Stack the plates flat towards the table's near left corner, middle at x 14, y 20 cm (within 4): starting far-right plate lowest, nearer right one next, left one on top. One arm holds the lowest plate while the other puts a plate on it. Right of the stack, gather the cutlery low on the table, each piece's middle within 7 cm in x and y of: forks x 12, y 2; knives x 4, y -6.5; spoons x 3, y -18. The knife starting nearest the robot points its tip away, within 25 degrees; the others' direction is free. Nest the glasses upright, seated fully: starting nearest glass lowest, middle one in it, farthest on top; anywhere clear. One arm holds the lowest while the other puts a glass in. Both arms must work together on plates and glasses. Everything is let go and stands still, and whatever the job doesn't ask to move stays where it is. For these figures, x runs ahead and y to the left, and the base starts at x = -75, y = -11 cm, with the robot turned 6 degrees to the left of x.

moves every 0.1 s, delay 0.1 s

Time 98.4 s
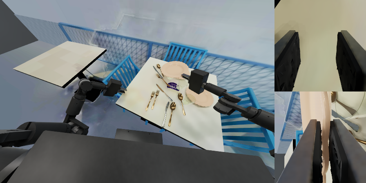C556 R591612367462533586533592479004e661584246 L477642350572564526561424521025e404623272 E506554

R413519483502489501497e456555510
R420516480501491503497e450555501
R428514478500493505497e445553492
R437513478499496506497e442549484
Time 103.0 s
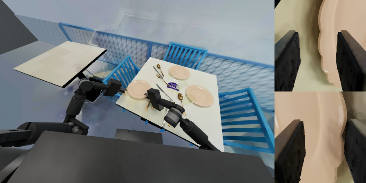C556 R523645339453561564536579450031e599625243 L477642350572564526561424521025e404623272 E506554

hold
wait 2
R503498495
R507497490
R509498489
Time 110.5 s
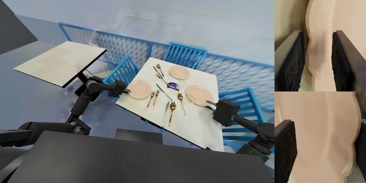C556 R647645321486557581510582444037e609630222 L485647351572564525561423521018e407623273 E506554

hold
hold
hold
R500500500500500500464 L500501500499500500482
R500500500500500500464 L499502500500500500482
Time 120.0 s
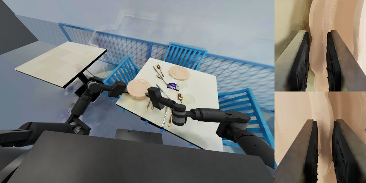C555 R519639341455561565535579450008e620594275 L482647352573564525560423520011e402621273 E506554

R500500500500500500528
R500500500500500500529
R500499500500500501511
hold
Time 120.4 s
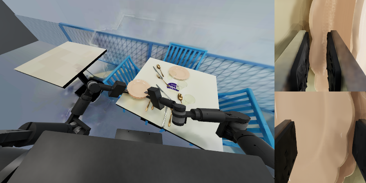C555 R519640340454561565536579450036e620594275 L482647352573564525560423520011e402621273 E506554

hold
hold
R503499495
R507497490
R509497489
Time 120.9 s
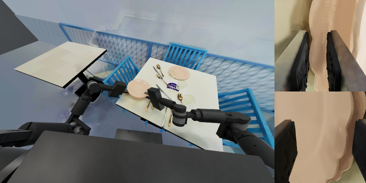C555 R519640338454561564535579450036e621595274 L482647352573564525560423520011e402621273 E506554

R508497491
R506484493e503503495
R505470494e501499500
R516463504
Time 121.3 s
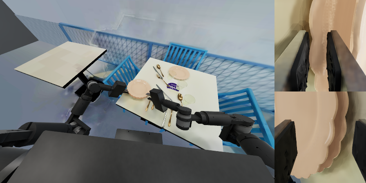C555 R523636334454562564536579450036e625595272 L482647352573564525560423520011e402621273 E506554

R528463513
R534462517e523484497
R534462517e520488494
R519478510
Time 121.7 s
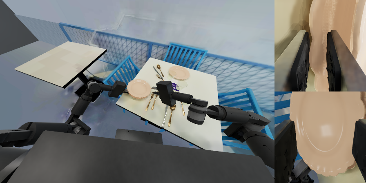C555 R533620339454561564536579451036e632589272 L482647352573564525560423520011e402621273 E506554

R505494503
hold
hold
hold
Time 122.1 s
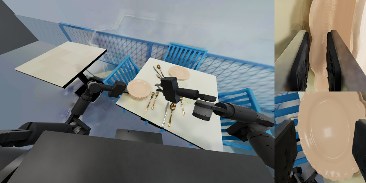C555 R537616342454561565535579451036e635587271 L482647352573564525560423520011e402621273 E506554

hold
R501496503e499499501
R503488512503501500500e498500501
R506477524506502501500e496503501
R510467534509504502500e494506500
R516460542511505503500e493508500
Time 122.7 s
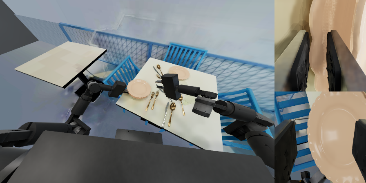C555 R539610348455557569534582454036e633588272 L482647352573564525560423520011e402621273 E506554

R525455548512506502500e492509500
R536453552512508503500e490511500
R546456552511510503500e488513499
R557463550509512502500e486514498
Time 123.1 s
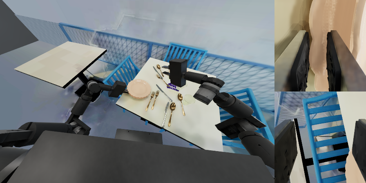C555 R552591369461542582527590466036e629592271 L482647352573564525560423520011e402621273 E506554

R566475547507513502500e485515498
R572490542504513502500e484517496
R576507535501513502500e482517496
R575524527497512502500e482517495
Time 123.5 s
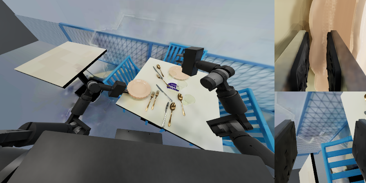C555 R581583388477534591520593470036e623599270 L482647352573564525560423520011e402621273 E506554

R571541519494511502500e481516495
R562554512492510503500e481516494
R551564504491508503500e481515493
R540569497490505503500e482514493
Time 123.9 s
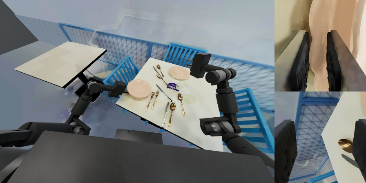C555 R610601395490542590512591460036e615606268 L482647352573564525560423520011e402621273 E506554

R529569492490504503500e483512493
R517563489491503503500e485510494
R509553489492501502500e488507495
R505539491494500502500e491504497
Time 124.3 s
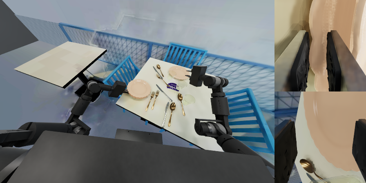C555 R621629392493553584506585447036e609611266 L482647352573564525560423520011e402621273 E506554

R502522494496500501500e495502498
R501508498e498501499
R500501500
hold
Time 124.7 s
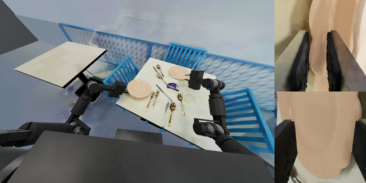C555 R622637390492557582505582443036e607612265 L482647352573564525560423520011e402621273 E506554

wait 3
R500504501
R500508502
R499509502
R499508502
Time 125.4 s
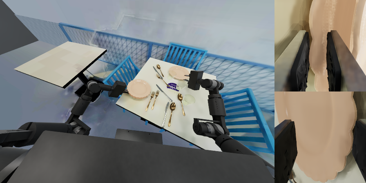C555 R622640390492557582505582443036e606612265 L482647352573564525560423520011e402621273 E506554

R499507502
R499506502
R499505501
R499505501
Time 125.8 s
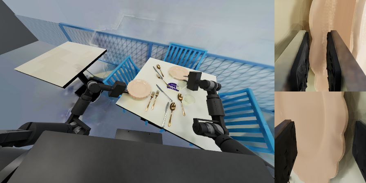C555 R621643391492557582505582443036e606612265 L482647352573564525560423520011e402621273 E506554

R500504501
R500501503
R499500504
R499499504
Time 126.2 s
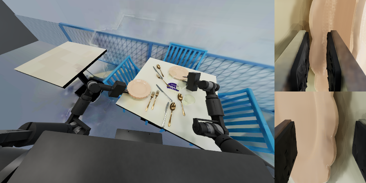C555 R621645391492558581505582442036e606612265 L482647352573564525560423520011e402621273 E506554

R500499504
R500499504
R500499503
R500500503
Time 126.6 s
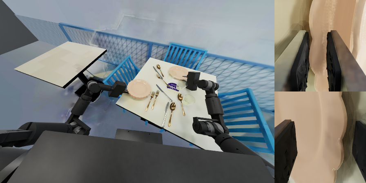C555 R621645393492558581505582442036e606611266 L482647352573564525560423520011e402621273 E506554

R499500503
R500499503
R500499503
R500499503
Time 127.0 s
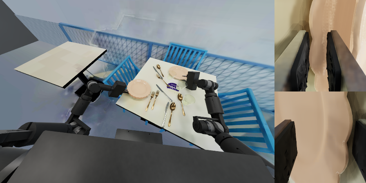C555 R621645394492558581505582442036e606610267 L482647352573564525560423520011e402621273 E506554

R500500503
R499500503
R499499503
R500499502
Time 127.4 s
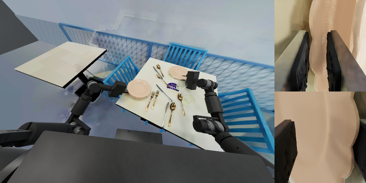C555 R621645395492558581505582443036e606610268 L482647352573564525560423520011e402621273 E506554

hold
hold
hold
R500499500501500500464
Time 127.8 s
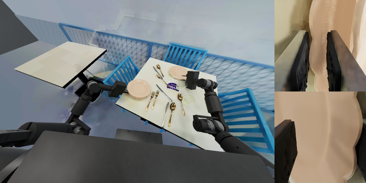C555 R621645396492558581505582442036e606609269 L482647352573564525560423520011e402621273 E506554

R500499500501500500464
R500500500500500500486
R500500500500500500493
R500500500500500500493
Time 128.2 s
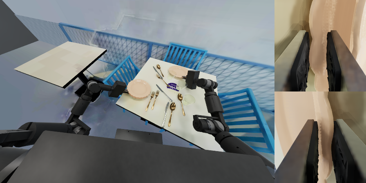C555 R621644396493556582506583444008e606609269 L482647352573564525560423520011e402621273 E506554

R500500500500500500493
R501480508508500501493
R502460516516500502493
R503453517518500502494
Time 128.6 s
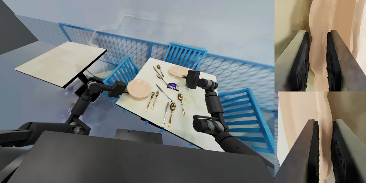C555 R621639398492551586505586450006e606610268 L482647352573564525560423520011e402621273 E506554

R503452516518500502500
R492461504511500502500
R482471492503500501500
R478475489
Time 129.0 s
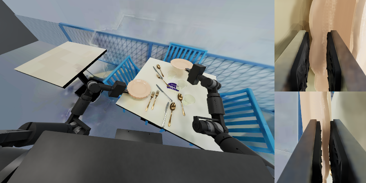C555 R620622402491532594502595468004e605611267 L482647352573564525560423520011e402621273 E506554

R478475488
R487485493
R496496499
hold
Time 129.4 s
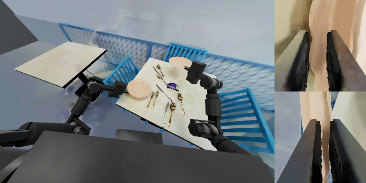C555 R612614398490533594503595467004e600613265 L482647352573564525560423520011e402621273 E506554

hold
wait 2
R499498499e499500499
R496495498501500498497e501501497
R490493496501500496497e504503494
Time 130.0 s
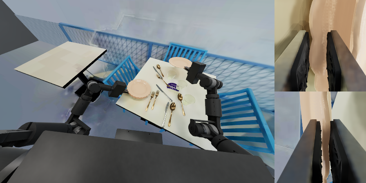C555 R612614398491532594503595468004e600613265 L482647352573564525560423520011e402621273 E506554

R482492493501499495497e507504491
R473491490501497494497e509505489
R462493487502495494497e510505487
R450496483502493494497e510506485
